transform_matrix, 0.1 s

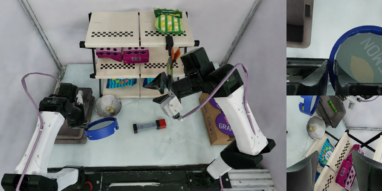R 221 -24 420, -5 86 -51, 39 49 78, 60. L 212 269 188, 30 -9 -95, 17 -97 15, 9. Camera -129 18 925, 56 -2 -83, -2 -100 1
right matrix: -0.919 0.390 -0.054 0.221 0.156 0.487 0.859 -0.024 0.361 0.781 -0.509 0.420; gripper: 0.060
left matrix: 0.938 0.174 0.300 0.212 0.210 -0.973 -0.093 0.269 0.276 0.151 -0.949 0.188; gripper: 0.009

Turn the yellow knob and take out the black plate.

left matrix: 0.900 0.342 0.270 0.201 0.418 -0.851 -0.317 0.237 0.122 0.398 -0.909 0.192; gripper: 0.000
